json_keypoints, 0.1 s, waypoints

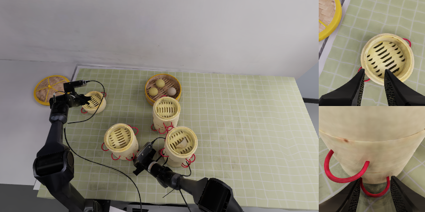R 252 136 28, 47 67 -57, 82 -57 0, 41. L 495 450 137, 52 13 -85, 25 -97 1, 27. Camera 76 19 926, 46 2 -89, 7 -100 1
{"right": {"points": [196.1, 55.5, 96.7, 227.3, 153.5, 27.8, 277.4, 118.6, 27.8]}, "left": {"points": [432.7, 434.2, 238.2, 500.7, 426.9, 136.8, 488.7, 472.8, 136.5]}}

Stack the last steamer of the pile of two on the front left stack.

{"right": {"points": [195.6, 55.5, 96.4, 243.5, 142.2, 28.0, 259.9, 130.8, 27.9]}, "left": {"points": [456.4, 457.4, 201.6, 523.3, 455.2, 99.2, 507.7, 500.3, 99.1]}}
